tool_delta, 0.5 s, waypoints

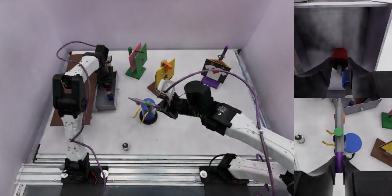R 31 602 347, -83 41 39, 34 -18 92, 13. L -245 786 601, -1 95 30, 100 0 4, 30. Camera 827, -2 84 54, 100 3 0

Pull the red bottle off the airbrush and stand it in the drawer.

R500499500500500500487 L501501500500501501513
